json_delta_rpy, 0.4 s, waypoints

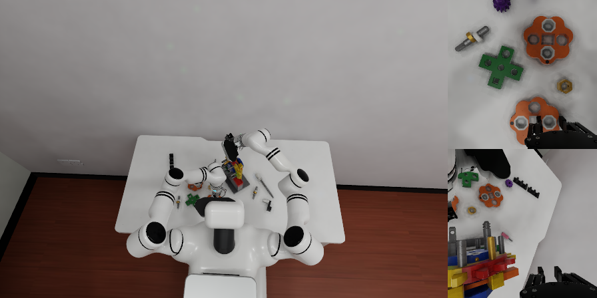R 533 8 241, 42 40 -82, 73 39 56, 23. L 328 61 18, 1 3 -100, 85 -52 -1, 36. Camera -157 -18 1373, 50 3 -87, 4 -100 -2

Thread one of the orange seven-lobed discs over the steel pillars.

{"right": {"position": {"x": -0.4, "y": 0.5, "z": 0.4}, "rotation": {"roll": -0.4, "pitch": 0.0, "yaw": 0.0}, "grip": 0.37}, "left": {"position": {"x": -0.6, "y": 0.4, "z": -0.8}, "rotation": {"roll": -0.1, "pitch": 0.0, "yaw": 0.2}, "grip": 0.00}}
